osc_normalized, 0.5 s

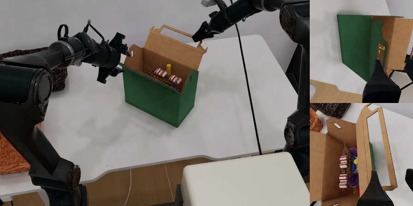R 456 -161 258, 23 65 -72, 67 -64 -37, 44. L 336 114 296, 48 -45 -75, 55 -51 66, 42. Camera -399 157 989, 63 -12 -77, -19 -98 0

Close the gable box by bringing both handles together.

[0.030, 0.051, -0.051, 0.000, 0.000, 0.000, 0.10, 0.031, -0.029, -0.081, -0.010, -0.007, 0.001, 0.13]
